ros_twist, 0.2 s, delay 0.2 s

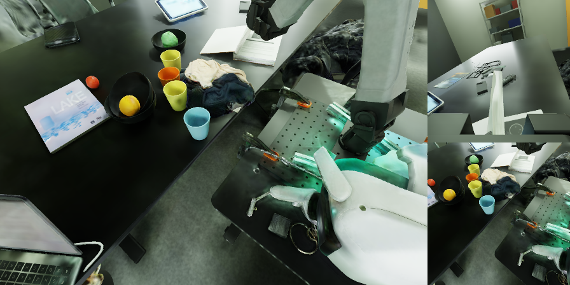R 464 -291 180, 35 -94 -3, -90 -33 -28, 15. Camera 121 392 464, 36 -40 -85, -78 -63 -4

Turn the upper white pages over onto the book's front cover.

twist: {linear: {x: 0.087, y: 0.039, z: 0.004}, angular: {x: -0.34, y: 0.55, z: -0.02}}
gripper: {position: 0.001}
